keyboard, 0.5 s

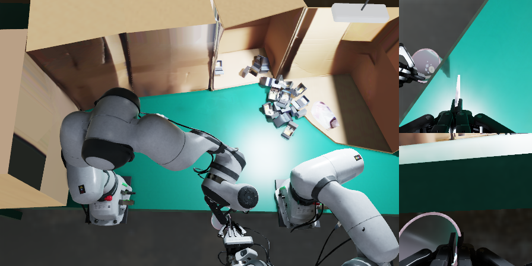R 157 1393 199, -9 37 93, 99 9 6, 7. L 116 1214 262, -13 97 21, -57 -24 79, 3. Camera 1284, 1 91 42, 100 -1 0

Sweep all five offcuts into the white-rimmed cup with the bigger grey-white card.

R> x7 L> f1 x3
